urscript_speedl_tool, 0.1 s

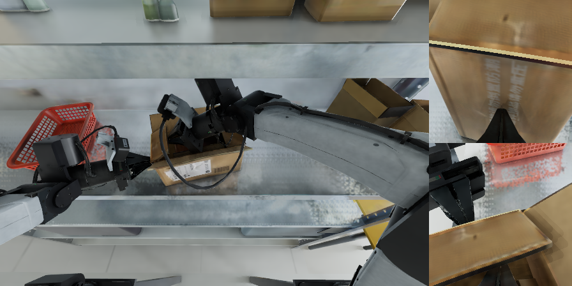R -120 327 271, -86 51 3, 6 3 100, 0. L -179 382 241, 85 27 44, 47 -2 -88, 0. Camera 465, -1 78 62, 100 1 0

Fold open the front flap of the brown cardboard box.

speedl(in_tool([0.047, -0.049, 0.096, -0.01, 0.11, 0.00]), a=5) # right
rq_move(255) # right
speedl(in_tool([0.000, 0.000, 0.000, 0.00, 0.00, 0.00]), a=5) # left
rq_move(255) # left
